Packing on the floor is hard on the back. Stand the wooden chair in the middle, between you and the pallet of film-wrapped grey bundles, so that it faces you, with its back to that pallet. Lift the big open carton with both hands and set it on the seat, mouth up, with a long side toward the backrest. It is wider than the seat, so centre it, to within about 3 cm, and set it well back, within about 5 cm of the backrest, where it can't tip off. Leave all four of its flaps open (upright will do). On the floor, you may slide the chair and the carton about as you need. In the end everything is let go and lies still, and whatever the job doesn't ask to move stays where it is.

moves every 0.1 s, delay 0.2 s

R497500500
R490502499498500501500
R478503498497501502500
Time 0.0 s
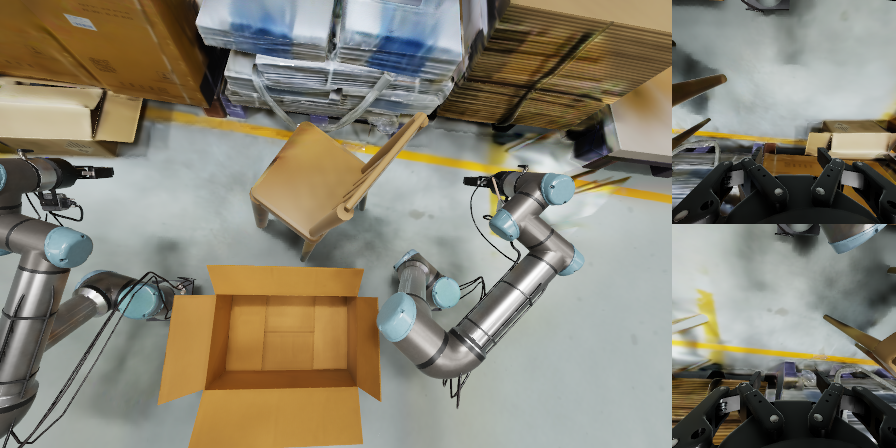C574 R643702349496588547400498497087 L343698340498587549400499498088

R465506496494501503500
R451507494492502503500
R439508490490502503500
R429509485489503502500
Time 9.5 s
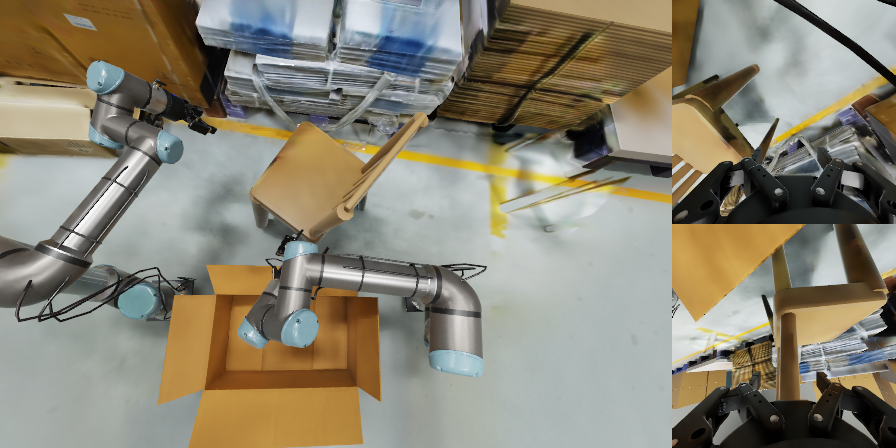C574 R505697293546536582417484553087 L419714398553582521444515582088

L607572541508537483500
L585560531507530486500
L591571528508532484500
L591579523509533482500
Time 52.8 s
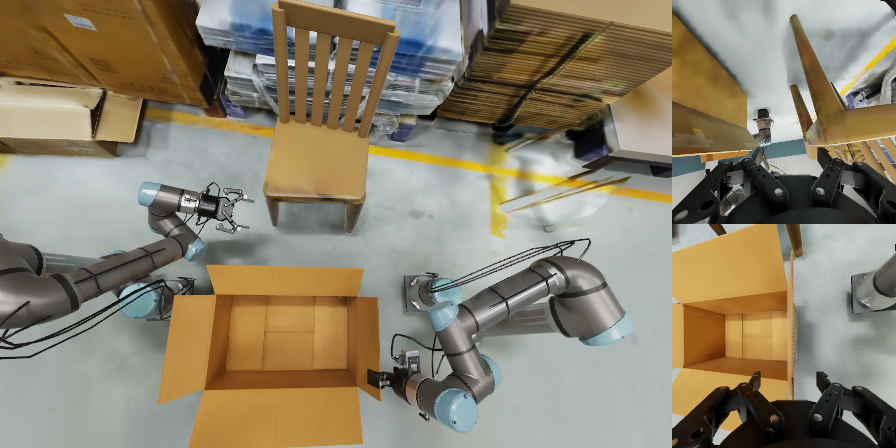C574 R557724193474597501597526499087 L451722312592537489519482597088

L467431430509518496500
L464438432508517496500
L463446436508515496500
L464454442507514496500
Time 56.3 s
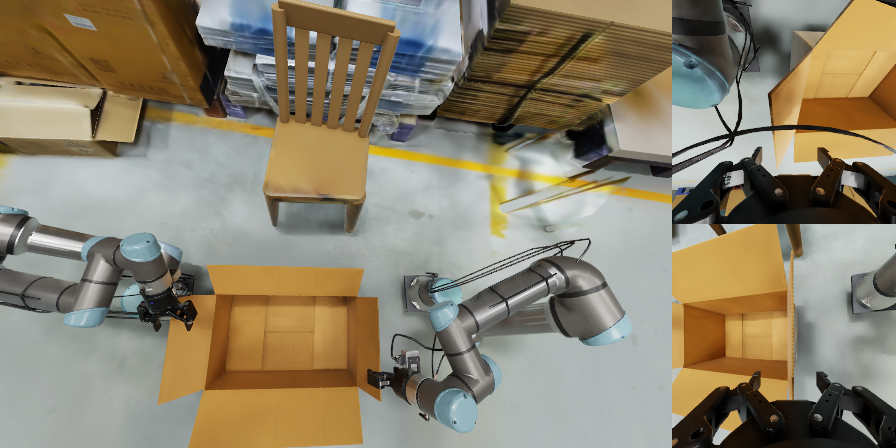C574 R557724193474597501597526499087 L400728224505570429600492500088

hold
hold
hold
hold
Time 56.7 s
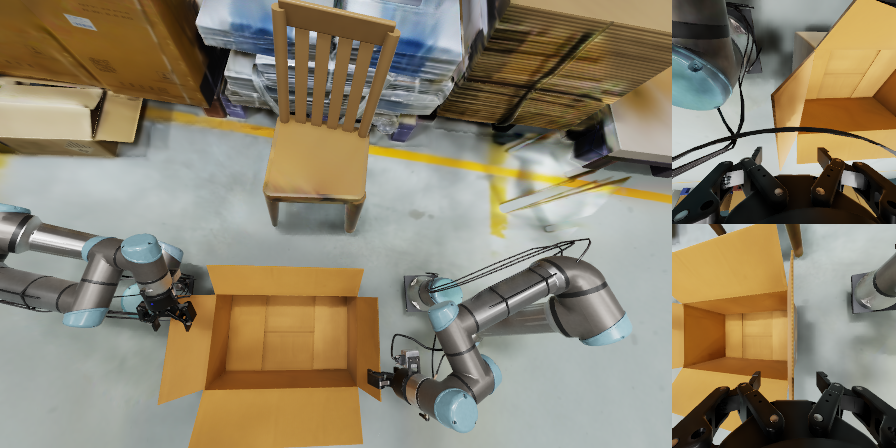C574 R557724193474597501597526499087 L400729224504571429600493499088

hold
R498504500 L501505500501500500500
R497508500 L502511500502500501500
R496511500 L504517501504500501500
R495514501 L504522501505500502500
R495515501 L505524502505500502500
R495515501 L505524501505500502500
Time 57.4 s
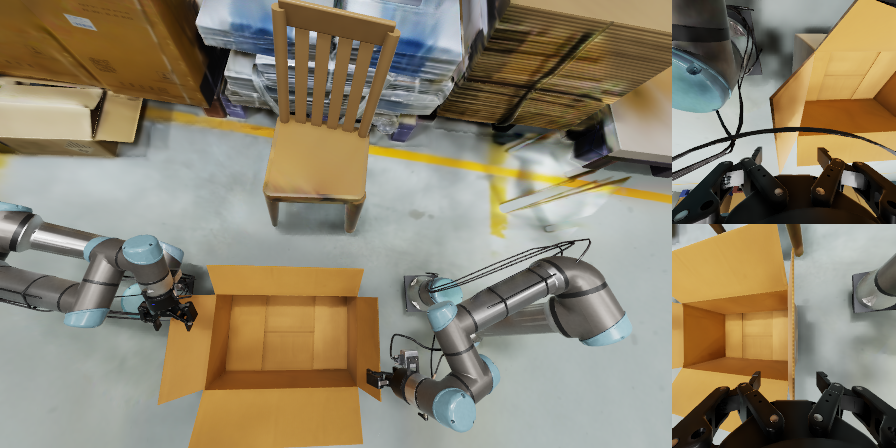C574 R557726193474597500597526499087 L401732224504573431600494499088

R494517502 L507519501509500502500
R493519502500500501500 L510515501513499503500
R492521502 L513511501517499503500
R494518501 L512507501515499502500
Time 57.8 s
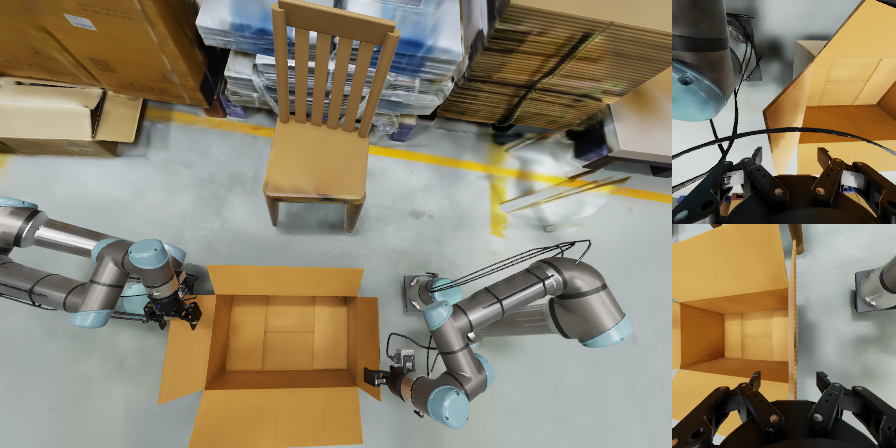C574 R555730194474597500596526499087 L402737224502577437600496498088

R494518501 L514503500518499502500
R494517501500500499500 L516502500520500502500
R494516502 L516501500519500502500
R495512501500500496500 L516500500520500503500
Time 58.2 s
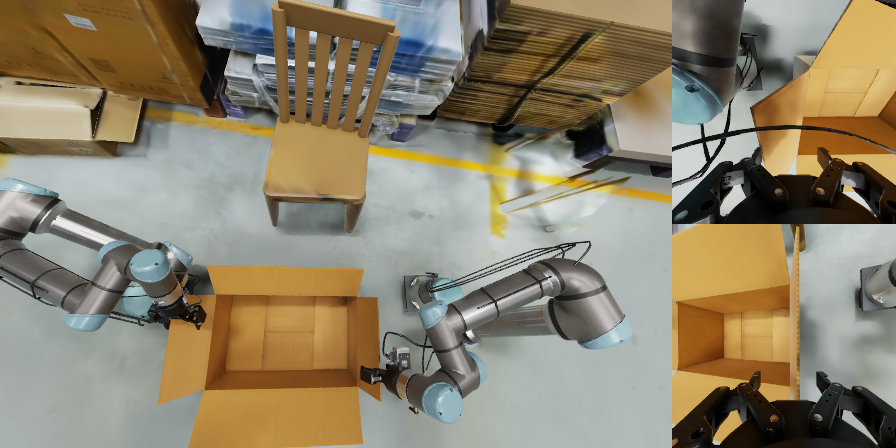C574 R553734194473596500596527499087 L405738225500586449600499499088

R495509501500500495500 L516499501519500503500
R496506501500500494500 L515498501518500502500
R497503501500500494500 L514498501517500502500
R497502501500500494500 L513498500516500502500
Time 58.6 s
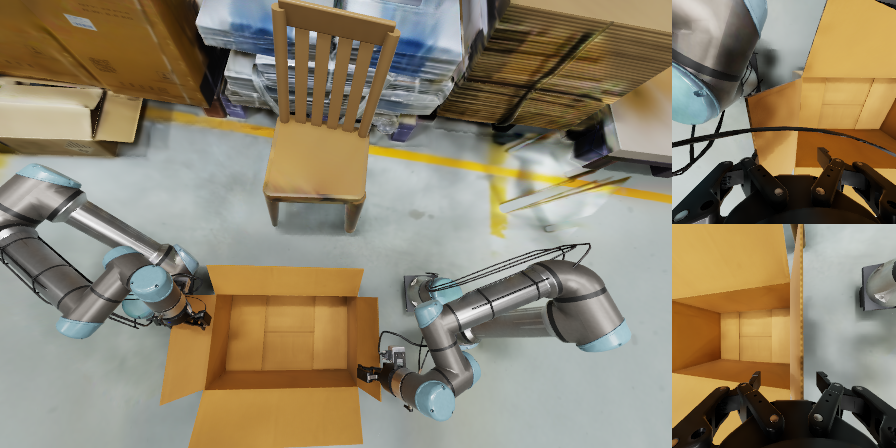C574 R552737194477597501597523499087 L409738225498593463600502499088

R498501500499500495500 L512498500515500502500
R498501500499500495500 L511499500513501502500
R498500500499500495500 L510499500512501502500
R499500500500500496500 L509499500511501501500
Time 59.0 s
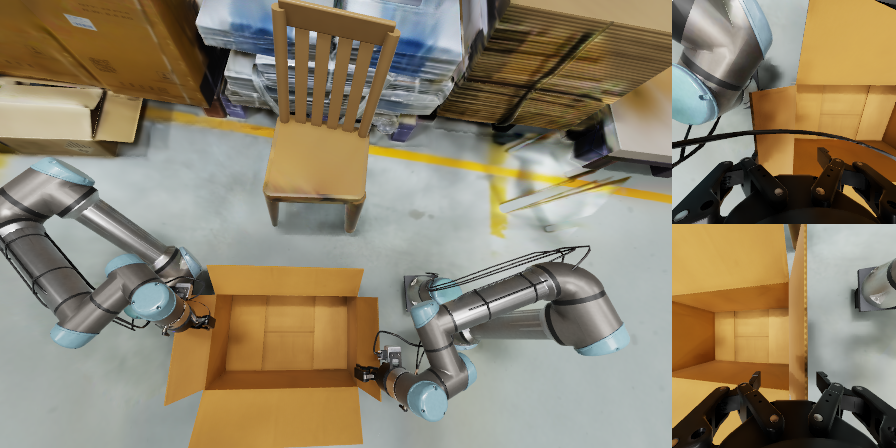C574 R552737194481598500598519499087 L412738225496597475600504499088

R499500500500500496500 L508499500510500501500
R499500500500500497500 L506499500508500501500
R499500500500500497500 L506500501507500501500
L505500501507500501500
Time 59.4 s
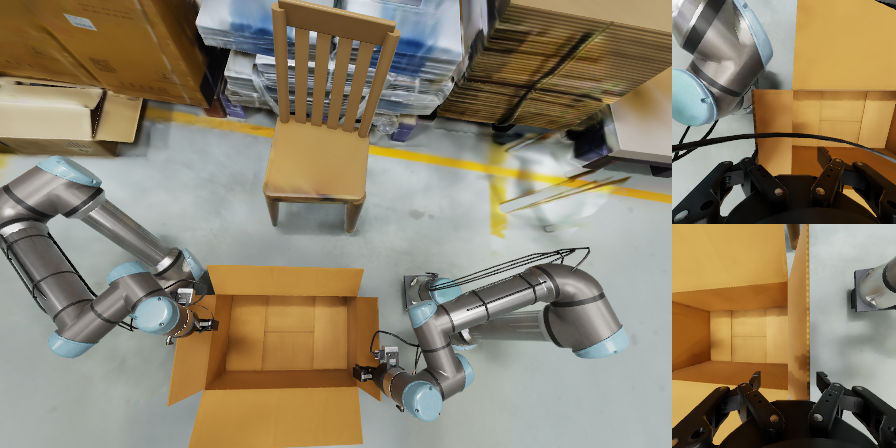C574 R551737194484599500599516499087 L414737225494598483600505499088

R499500501500500497500 L505500501506500501500
L505500500506500501500
L504500500506500501500
R499500500500500498500 L504500500505501501500
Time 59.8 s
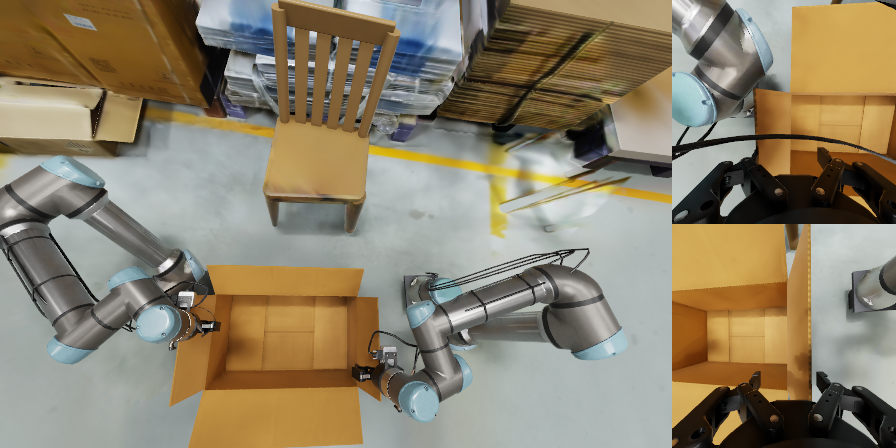C574 R551737194487599500599513499087 L415737226494599488600506499088

L504501500505501501500
L504501500505501501500
R499500500500500498500 L504501500505500501500
L504500500505500501500
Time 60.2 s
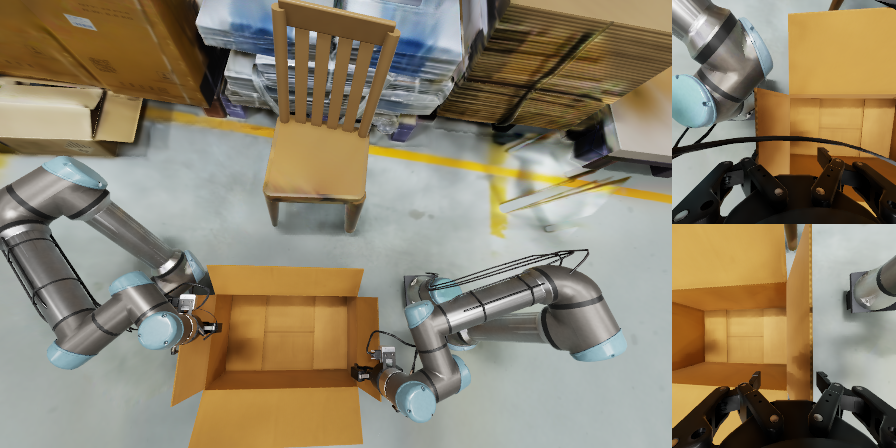C574 R551737194488599500599512499087 L416737226492599493600507498088

L504500500505500501500
R500500500500500498500 L504500500505500500500
L504500500505500500500
L503500500504500500500
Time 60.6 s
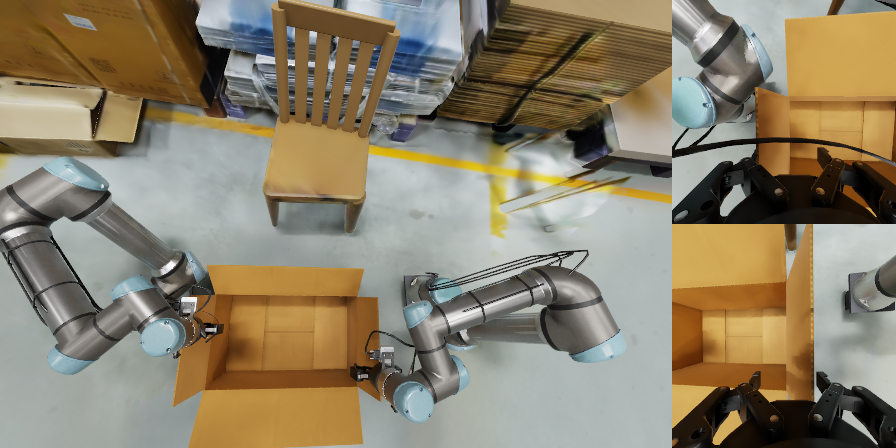C574 R551737194490599500599510499087 L417737226492600497600508499088

L502500500
hold
hold
hold
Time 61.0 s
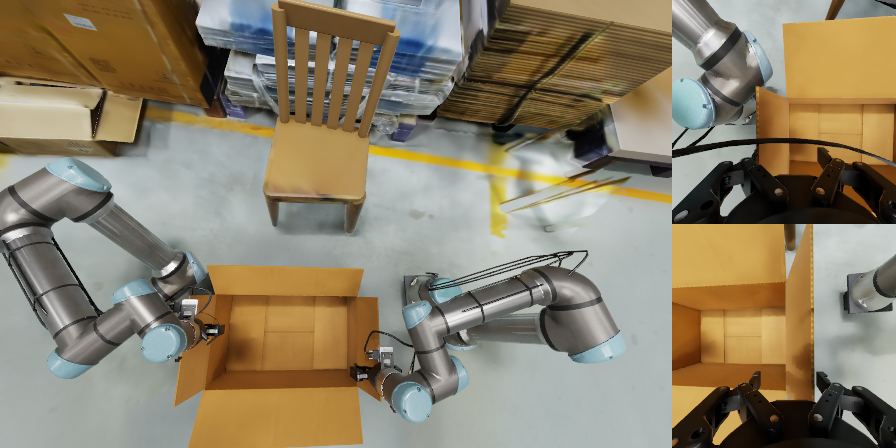C574 R551737194491600500600509499087 L418737226492600500600508499088

hold
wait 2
R499500500500500500460 L500501500500500500460
R500501500500500500460 L500501500500500500460
R500501500500500500460 L500501500500500500460
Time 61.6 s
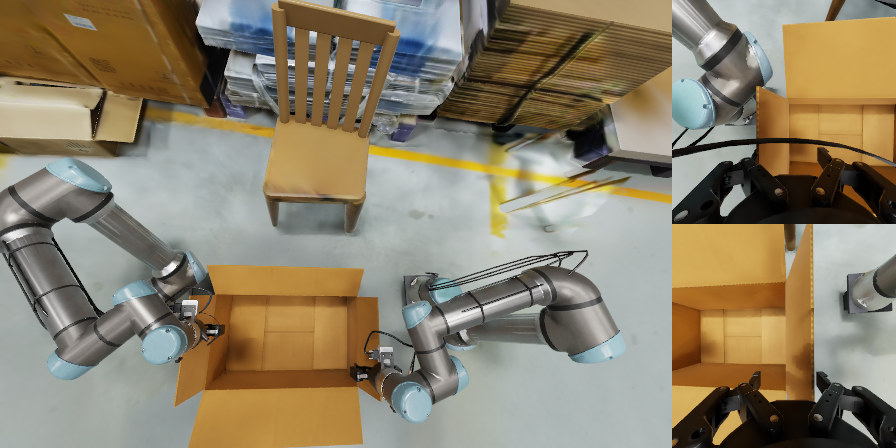C574 R551737194491600500600509499087 L418737226492600500600508499088

L500502500
R500502500500500499460 L500502500500500500460
R500502500500500499460 L500502501500500500460
R500501500500500499460 L500501500500500500460
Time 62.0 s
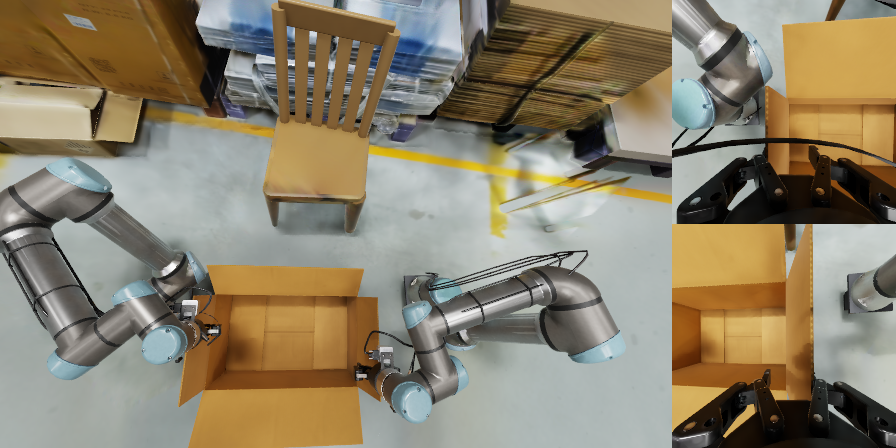C574 R551737194491600500600509499047 L418737226492600500600508499049

R500500500500500500460 L500500500500500500460
R500499500500500500463 L500499500500500500460
R500498500500500500477 L500499500500500500466
R500497500500500500490 L500497500500500500481
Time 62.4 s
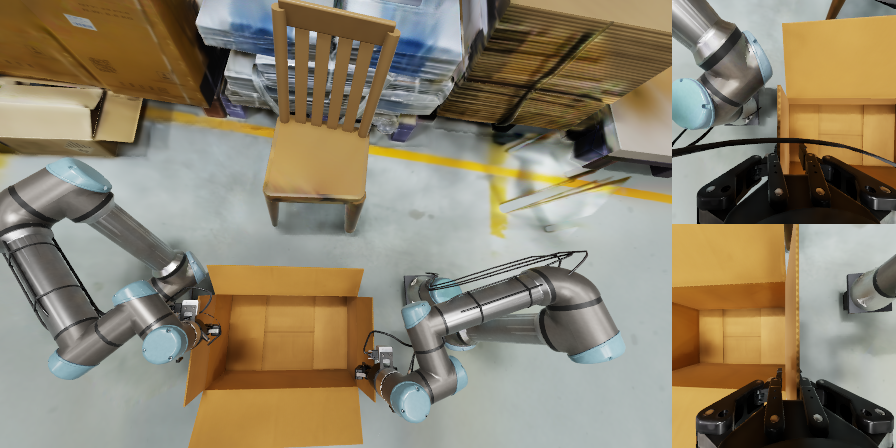C574 R551738194492600500600508499010 L418738226492600500600508499019

R500495500500500500493 L500495500500500500492
R500490500500500500495 L500489500500500500493
R500484500500500500495 L500484500
R500480500500500501495 L500480500
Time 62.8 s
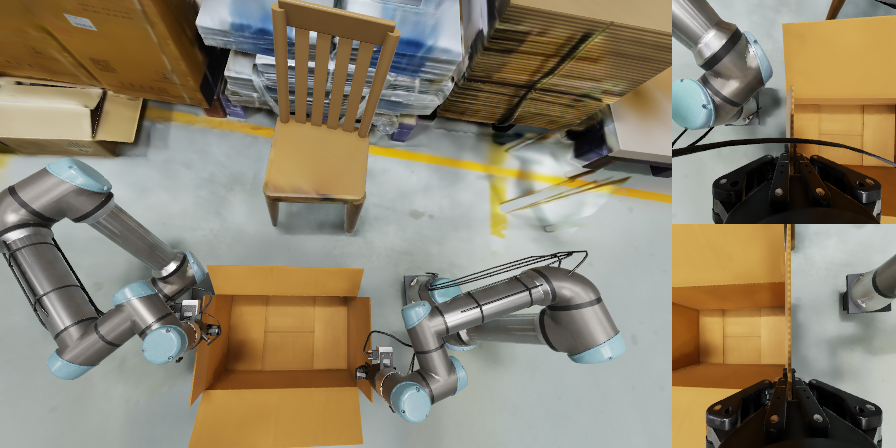C574 R551737194492600501600508499004 L418737226492600500600508499004

R500477500 L500477500
R500476500 L500476500
R500475500 L500475500
R500474500 L500474500
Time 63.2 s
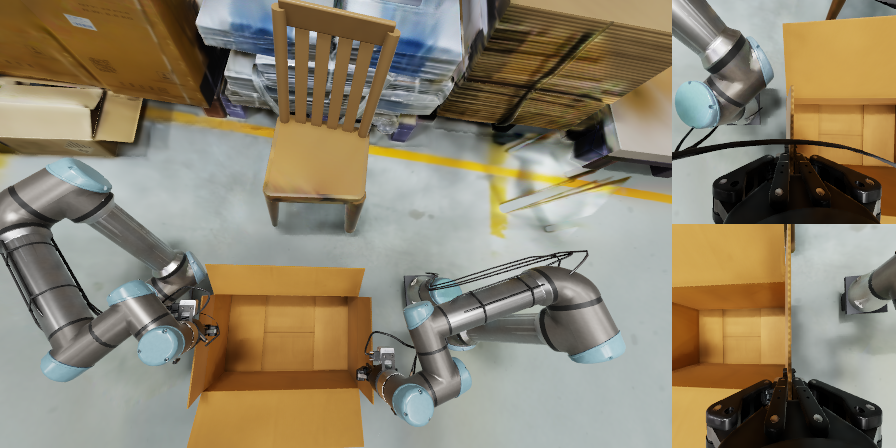C574 R551732194492600500600508499004 L418732226492600500600508499004

R500475500 L500475500
R500481500 L500481500
R500487500 L500487500
R500493500 L500493500
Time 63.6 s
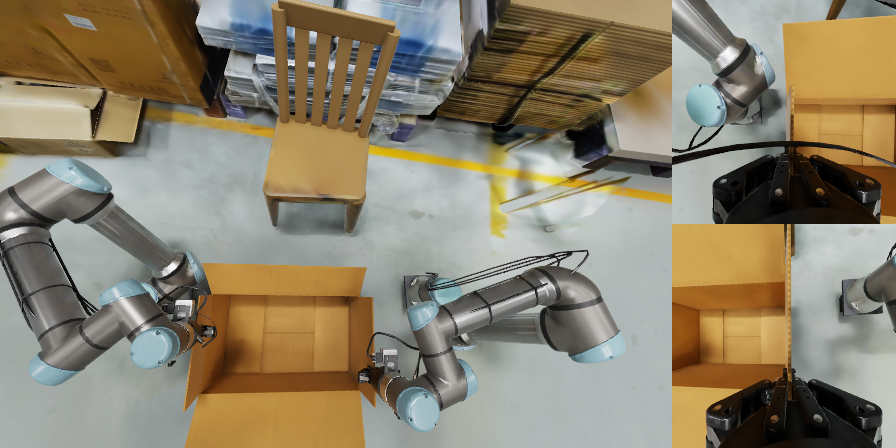C574 R551726194491600500600509499004 L418726226492600500600508499004

R500496500 L501496499
hold
hold
hold
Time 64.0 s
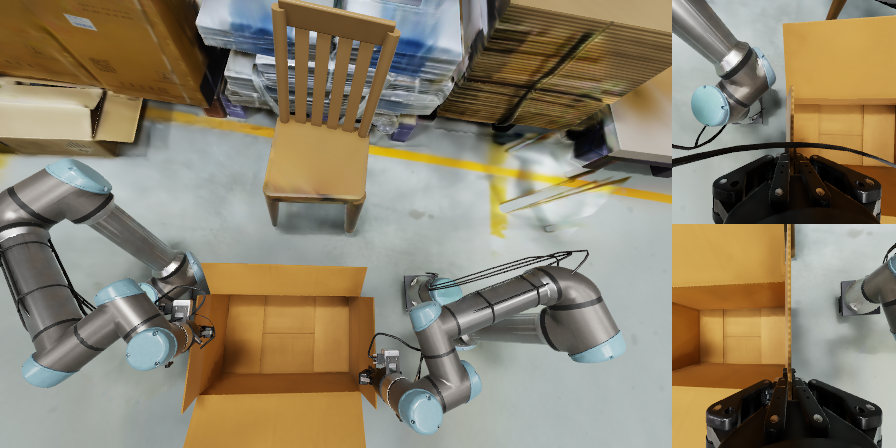C574 R551725194491600500600509499004 L418725226492600500600509499004

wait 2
R500497503 L501497504
R501492506 L501492508
R502488509 L502487512
R502485510 L502485513
R502483511 L503483514500501500496
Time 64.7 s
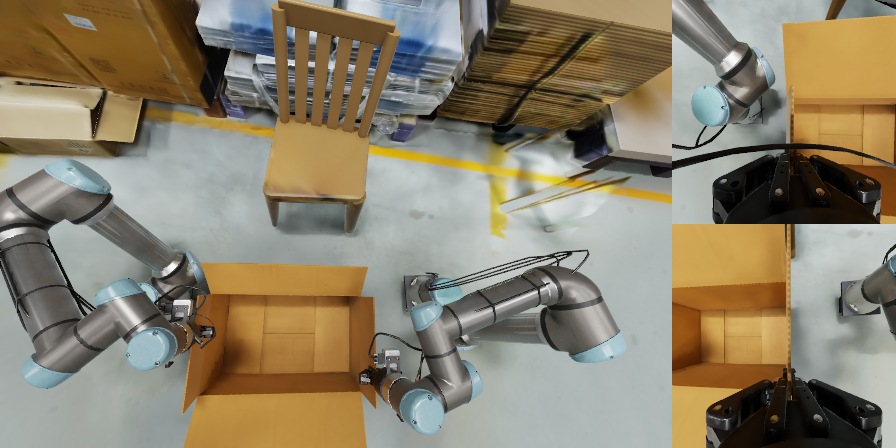C574 R551724195491600501600509499004 L418724227492600500600508499004

R503482512 L503482515
R503481512499501499495 L503482516
R503481512 L503481516
R503481512 L503481516
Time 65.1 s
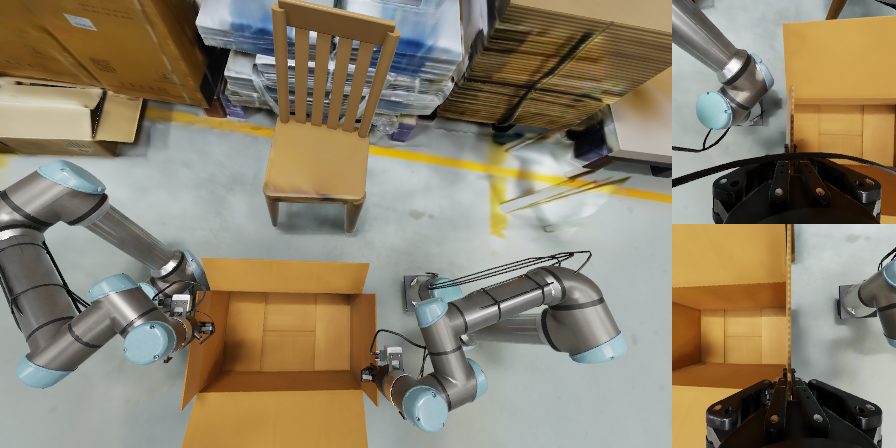C574 R551720198491600501600509498004 L419719230492600500600508498004

R503481512 L503481516
R503481513 L503481516
R503483511 L503483515
R503482511 L503483515500501500496
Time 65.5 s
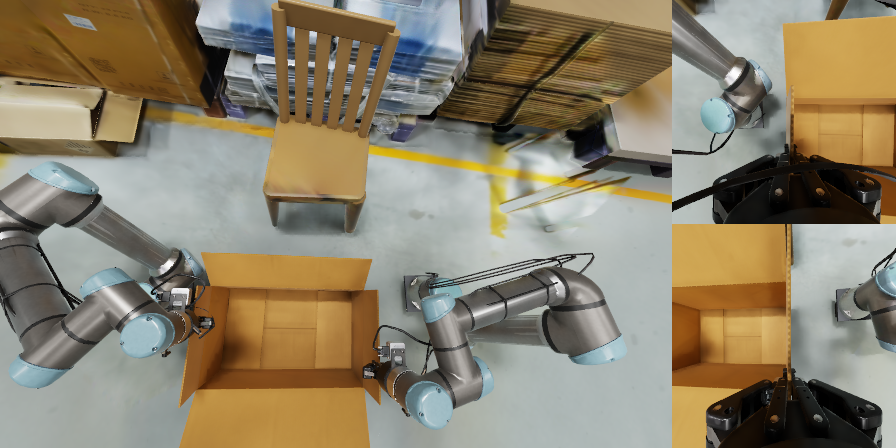C574 R552714201491600500600509498004 L420714234492600500600508498004

R503482511500501500495 L502482515
R503482512 L502482515
R503481512 L502481516
R503481513 L502481516
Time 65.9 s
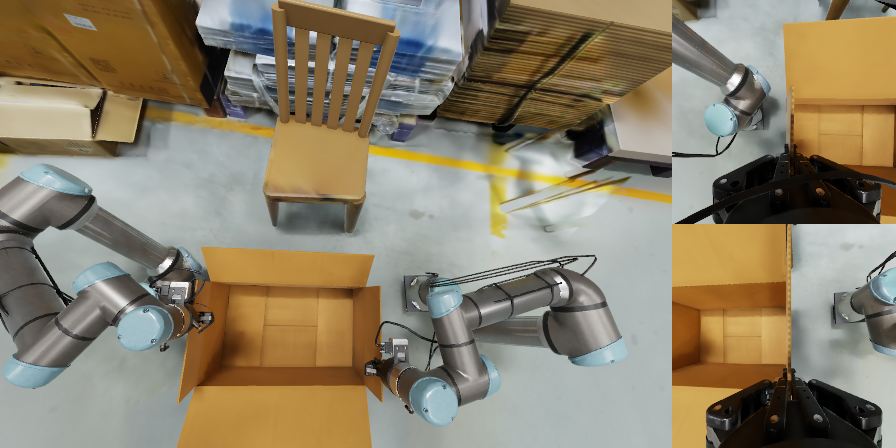C574 R552711203491600500600509497004 L420711237492600500600508497004

R503481513 L503481516
R503481513 L503481516500501500496
R503483511 L502482515
R503482511 L502482515500501499496
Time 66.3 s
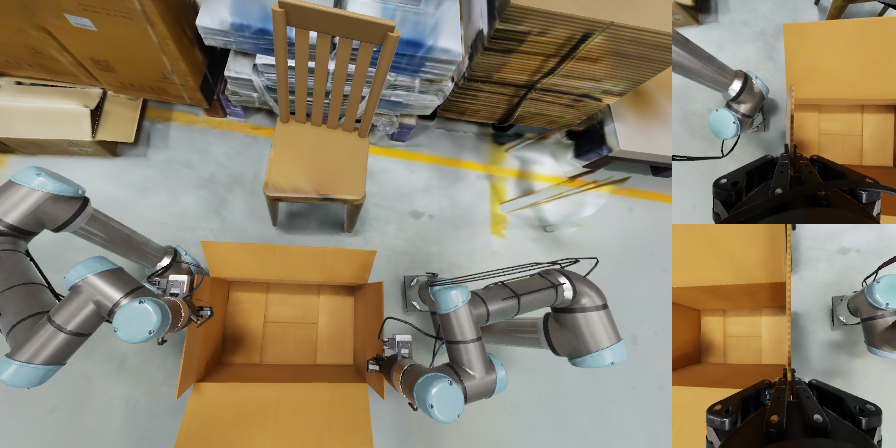C574 R553706207491600500600509497004 L421706241492600500600508497004

R503482511500501500495 L501482515
R503482512 L501482515500501498496
R503481512 L500481516
R503481513 L500481516500501497496
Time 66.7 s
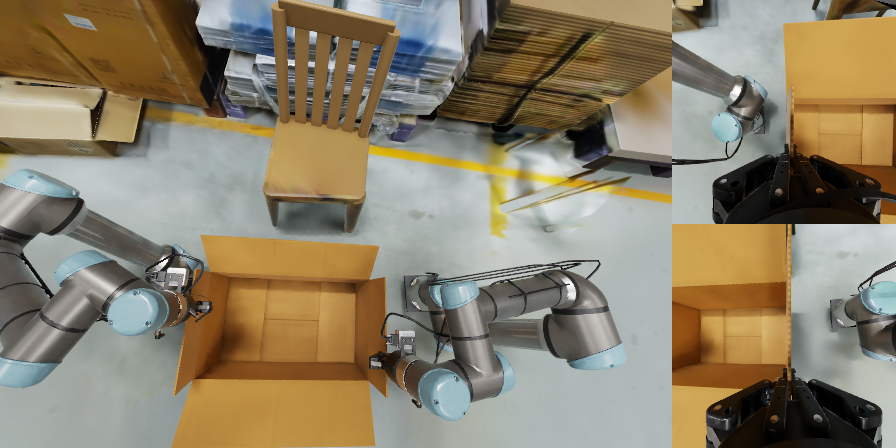C574 R553702209491600500600509496004 L421702245493600500600507496004

R503481513 L500481516
R503481513 L500481516
R503483511 L500483515500501498496
R503483511 L500483515500501497496
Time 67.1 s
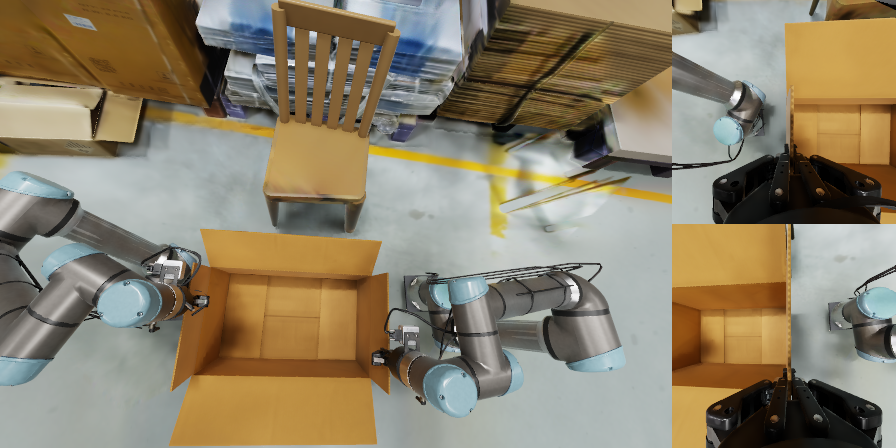C574 R554698212491600501599509496004 L421697248495600500600505495004

R503482511500501500495 L500482515500501497496
R503482512 L499482516500500496496
R503481512 L499481516500500496496
R503481512 L499481516500500496496
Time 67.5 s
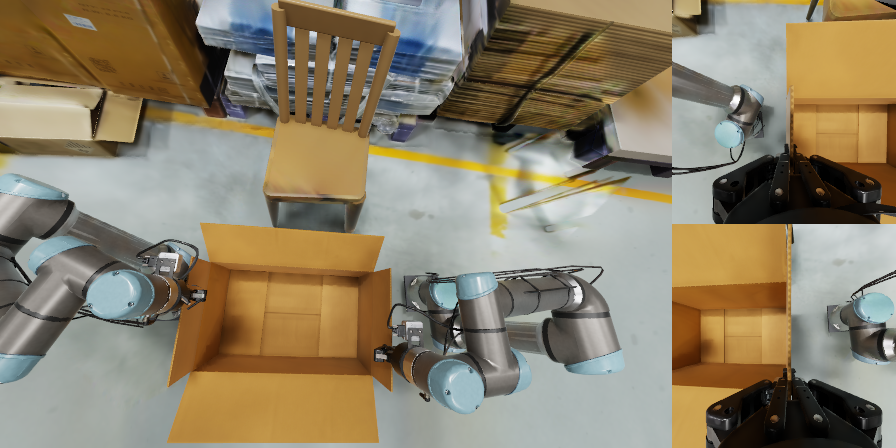C574 R554693215491600501599509495004 L422693252497600500600503495004

R503481512 L498481516500500496496
R503481512 L498481517500501496496
R503483511500501499495 L498482515500501496496
R503483511 L498482515500501496496
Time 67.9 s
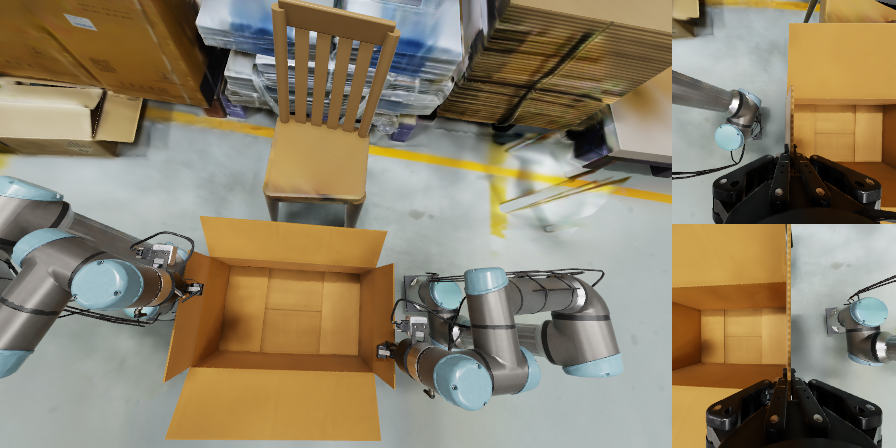C574 R555689218491600501599509495004 L421689255500600500600500495004

R503483511 L498482515500501495496
R502482512 L497482516499500495496
R502482512 L497482517499500495496
R502481513 L497481517499500495496
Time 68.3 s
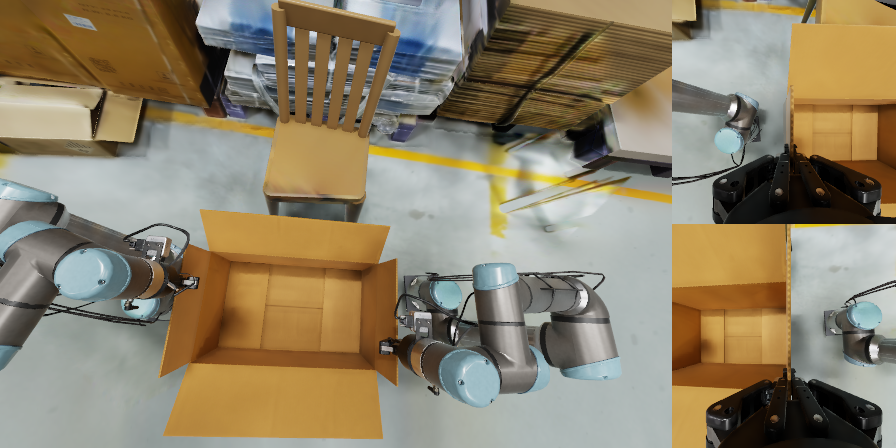C574 R555685221491600501599509494004 L421684259504600500600496494004

R503481512 L497481517499501494496
R503481512499501500495 L497481517500501494496
R503483511 L497483515500501495496
R503483511 L497483515500501495496
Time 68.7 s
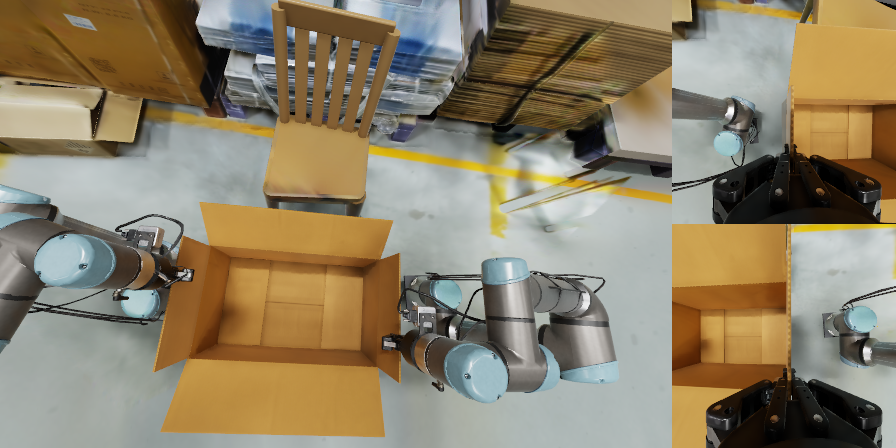C574 R556679224491600501599509494004 L420680263509600499599491493004

R503483511 L497483515499500494496
R503482512 L496482516499500494496
R502482512 L496482517499500493496
R502481512 L496481517499501493496
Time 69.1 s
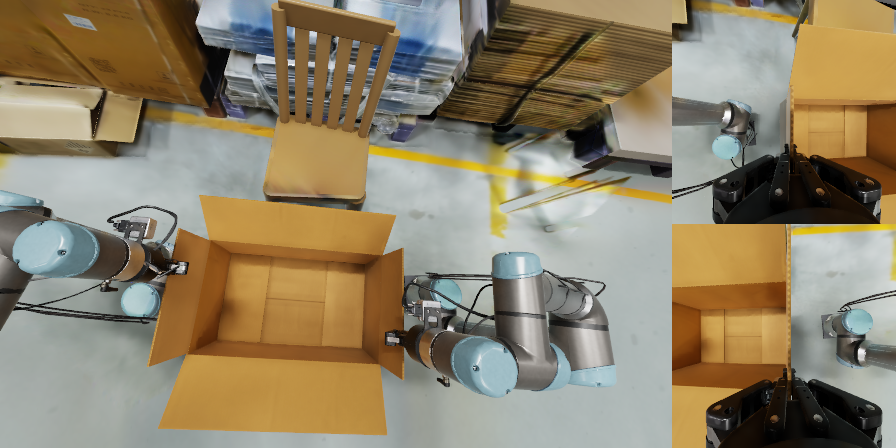C574 R556675227491600501599509493004 L420676267514599499599486493004

R502481513500501500495 L496481517499501493496
R503481513 L496481517499501493496
R503483512 L496483515499501494496
R503483512 L496483515499500494496
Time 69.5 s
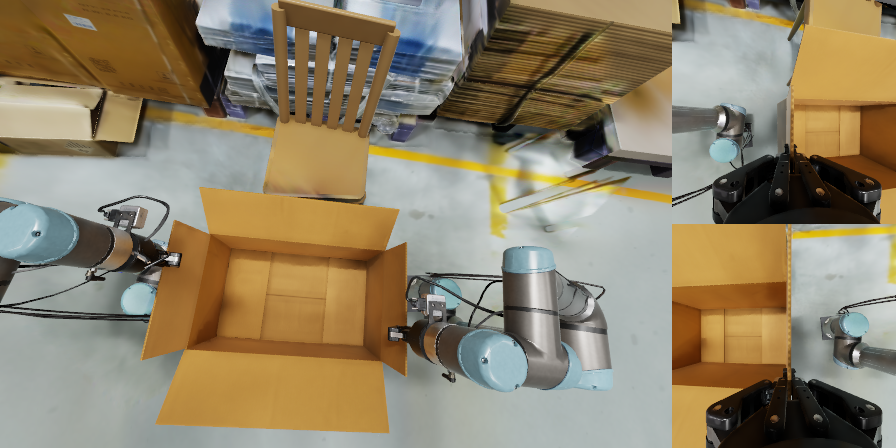C574 R557670230491600501599509492004 L419671271519598498598481492004

R503483511 L496483515499500493496
R503482512 L496483516499500493496
R503481512 L496483516500501493496
R502481512500501499495 L496482517500501493496
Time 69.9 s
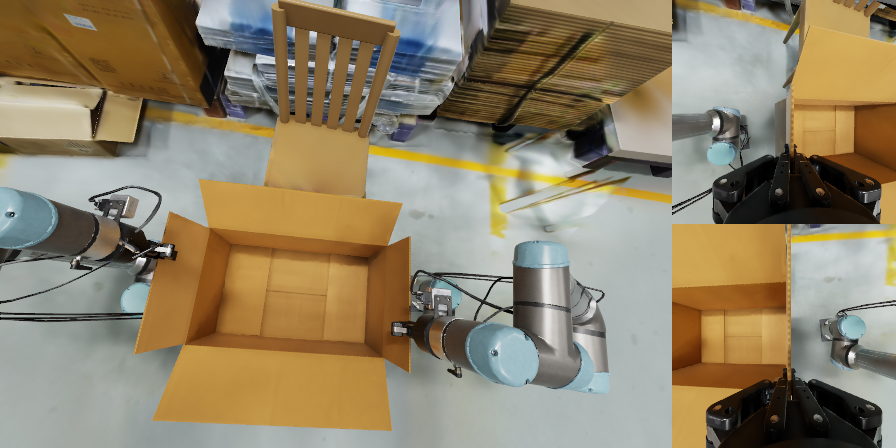C574 R557667233491600501599509492004 L418668274524597498597476492004

R502481512 L496482517500501493496
R502481513 L496482517499501492496
R503483512 L496484516499501493496
R503482512 L496484516499500493496
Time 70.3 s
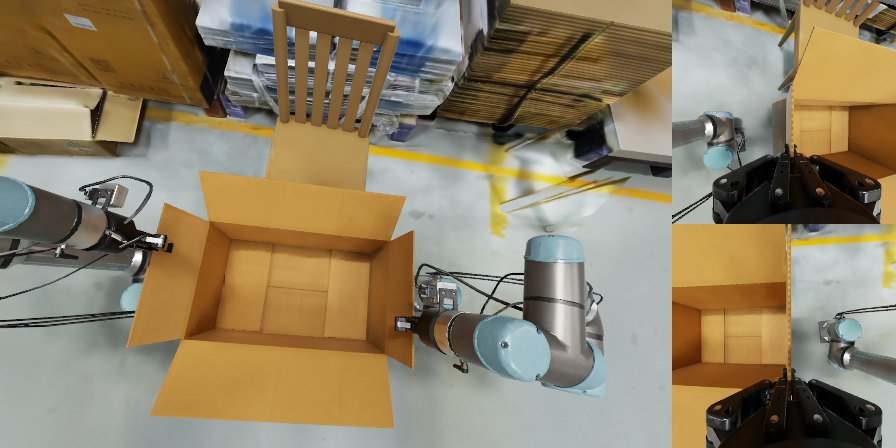C574 R558662236491600501599509491004 L417664278529596497595470491004

R503482512500501500495 L496484516499500493496
R504481512 L496484516499500493496
R504481512 L496483517499501492496
R504481513499501501495 L496483517499501492496
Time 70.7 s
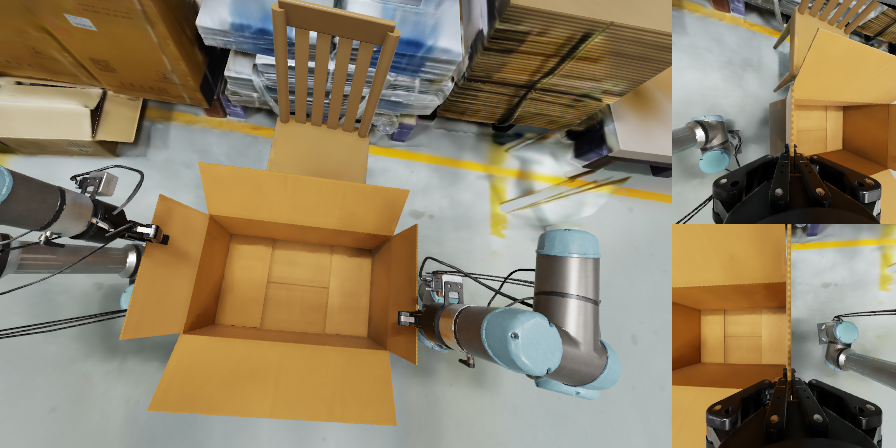C574 R559657239491600501599509491004 L416659283536593497593464491004

R504481513 L496483518499501492496
R504481513 L496483518499501492496
R503482512 L496484516499501493496
R504482512500500501495 L496484516499500493496
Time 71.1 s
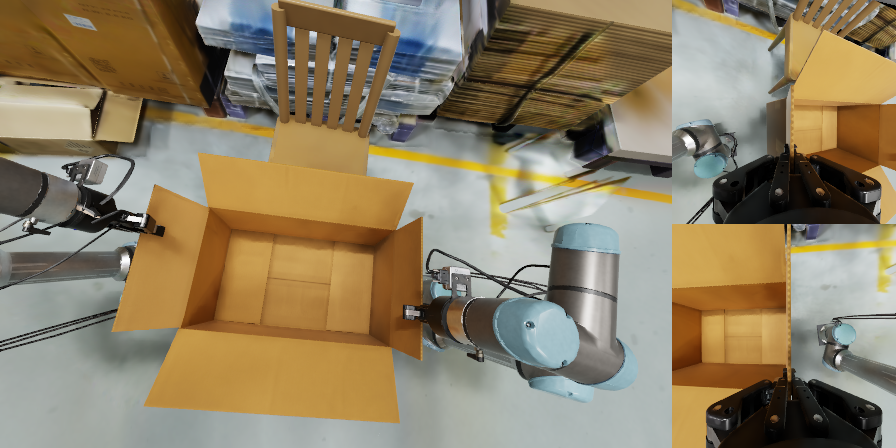C574 R559653242490600501599510490004 L415656286541591496591459491004

R504482512 L497484517499500493496
R505481513500501502495 L497484517499500492496
R505481513 L497484518499501492496
R505481513500501502495 L497484519499501492496
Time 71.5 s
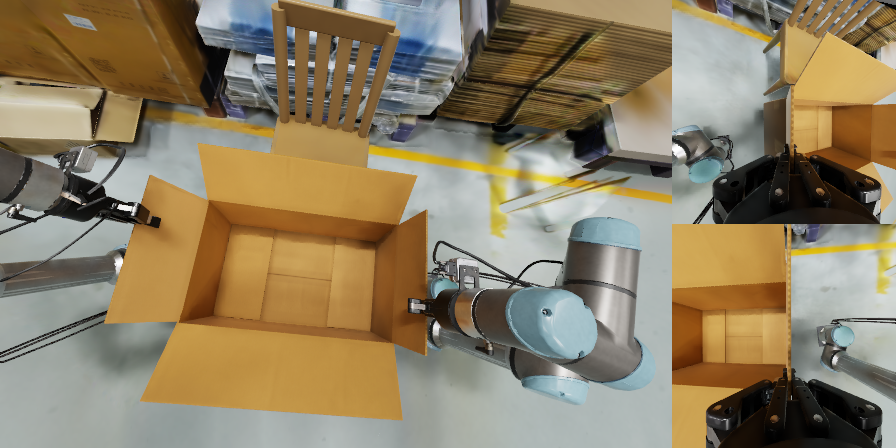C574 R560648245489599501599511490004 L414652290546588495588453491004

R505481513 L497484519499501492496
R505481514500501502495 L496484519499501492496
R505483512 L497485517499501492496
R505483513500500502495 L497486517499500492496
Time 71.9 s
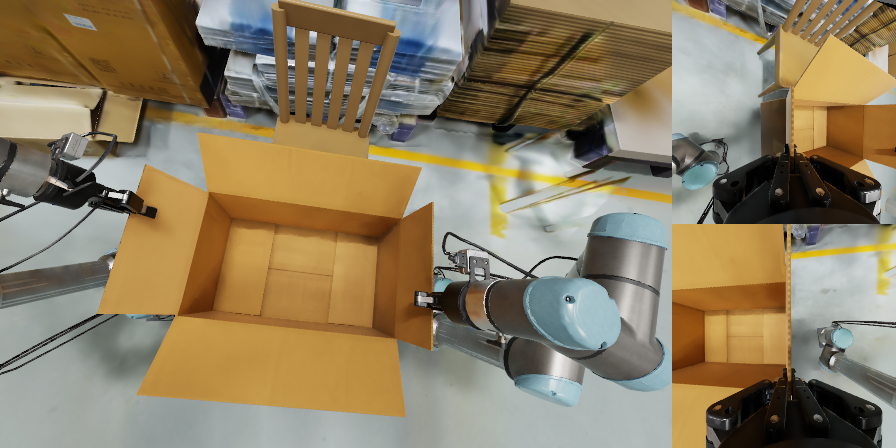C574 R561644248487599502599513489004 L413648295552585494585447491004

R505484514500500503495 L497487518499500492496
R506484515500500503495 L497487519499500492496
R506484515500501503495 L498487520499501492496
R506484516500501503495 L498487521499501492496
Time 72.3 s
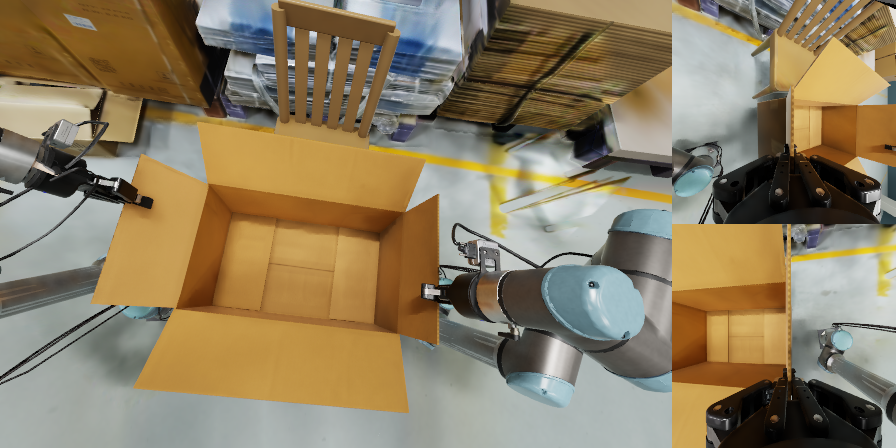C574 R563639252485599502598515489004 L412645300558581493580441491004

R506483516500501503495 L498487521499501492496
R507483516500501503495 L498487521499501493496
R506485515500500503495 L498488518499500493496
R506488516500500503495 L498490519499500494496
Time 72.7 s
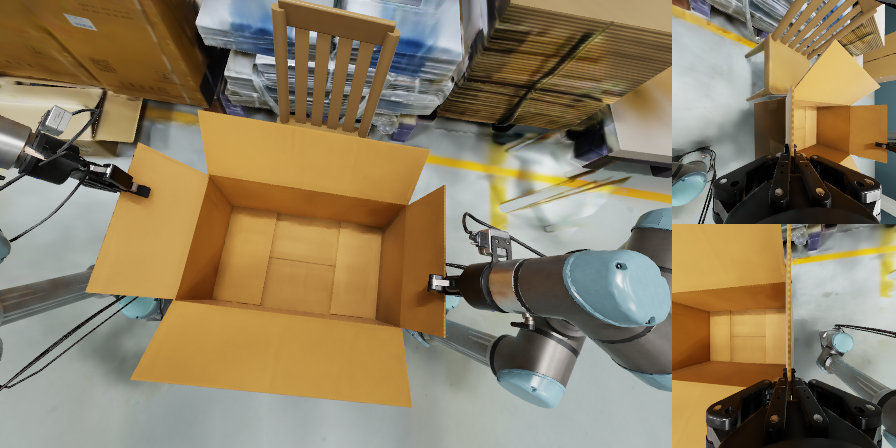C574 R564635256483598502598517488004 L412642304563577492577437490004

R507490517500500503495 L498492520499500494496
R507491518500500504495 L499494522499500494496
R508492519501500504495 L499495523499500494496
R508492520501500504495 L499495523498500493496
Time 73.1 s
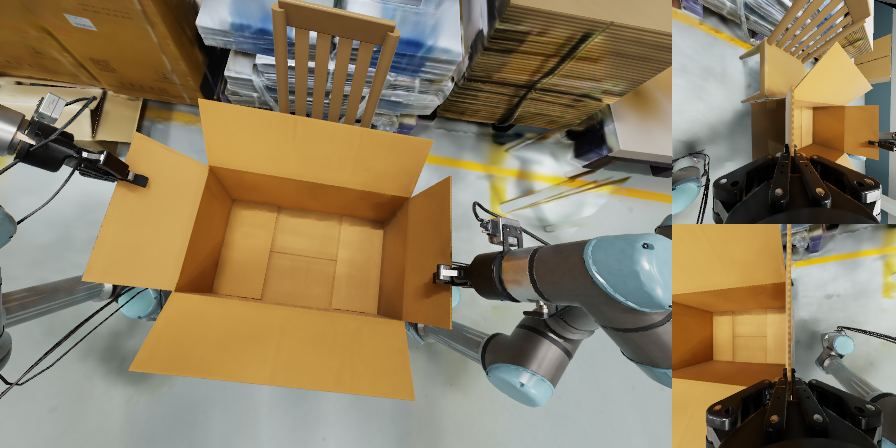C574 R565632260480598503597520488004 L411640310567574492573432491004

R508492520501500504495 L499496523498501493496
R508492520501501504495 L499496524498501493496
R507493518500501504495 L500496521499501494496
R507495519500501504495 L500497521499500495496
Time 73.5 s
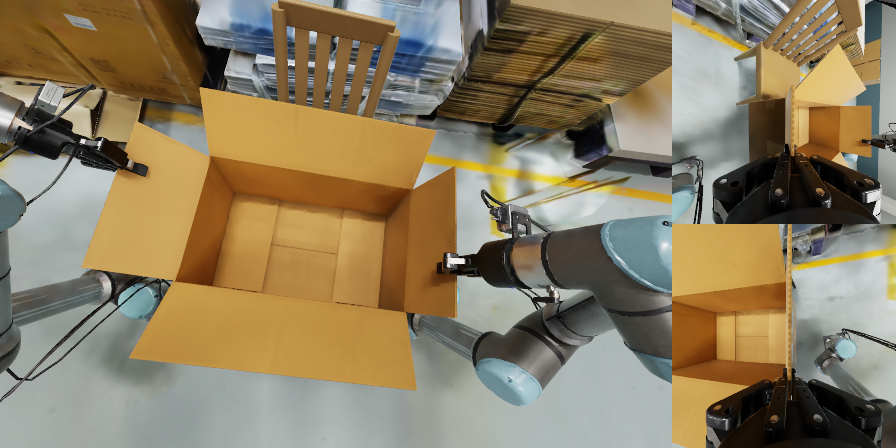C574 R567630265477597503596524488004 L411639315571570491569429491004

R507497520500500504495 L500499521499500495496
R507499521500500504495 L501500522499500495496
R508499521500500504495 L501501523499500496496
R508500522501500504495 L501501524499500496496
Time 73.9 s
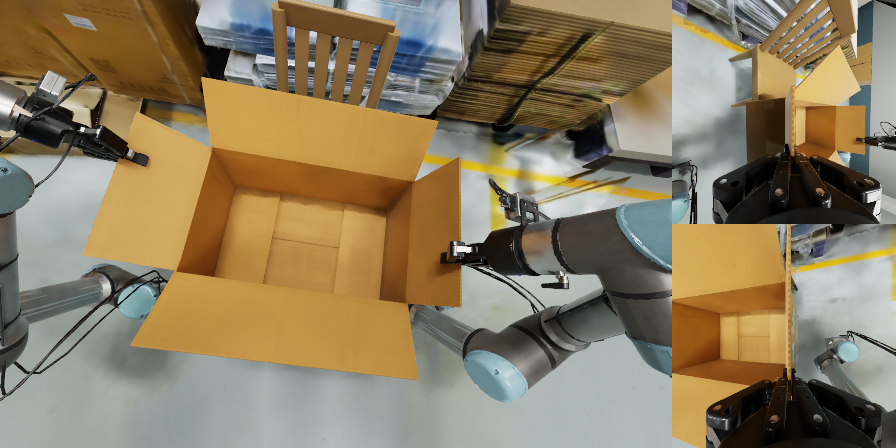C574 R569629270474596504596527487004 L411638320574567490566426491004

R508500522501500504495 L501501524499500496496
R508500522501500504495 L501502524499500496496
R507501520500500503495 L501502521499500496496
R507501520500500503495 L502502521500500496496
